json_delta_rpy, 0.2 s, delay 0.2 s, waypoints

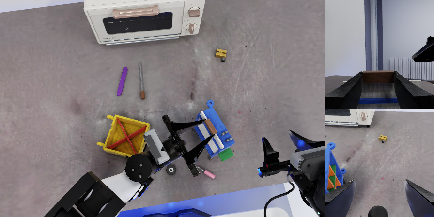R 250 -280 191, 87 8 -48, 9 -100 0, 64. L 297 -118 175, 31 -89 32, -94 -34 -1, 39. Camera 153 10 764, 34 -4 -94, -14 -99 0

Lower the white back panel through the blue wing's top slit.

{"right": {"position": {"x": 0.5, "y": -0.2, "z": 0.9}, "rotation": {"roll": 0.1, "pitch": 0.0, "yaw": 0.0}, "grip": 0.72}, "left": {"position": {"x": 0.0, "y": 0.0, "z": -12.0}, "rotation": {"roll": 0.8, "pitch": 0.8, "yaw": 0.2}, "grip": 0.31}}
